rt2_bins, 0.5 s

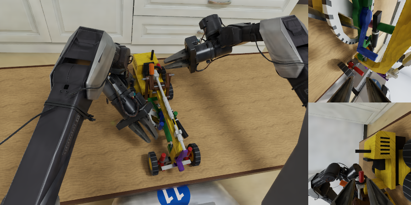R 466 -29 444, -9 96 -26, 3 -25 -97, 23. L 253 63 391, -69 -53 -49, -8 -62 78, 26. Camera -39 181 992, 54 -20 -81, -19 -97 12

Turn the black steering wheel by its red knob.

0 126 149 122 127 130 129 193 128 128 128 128 128 128 186
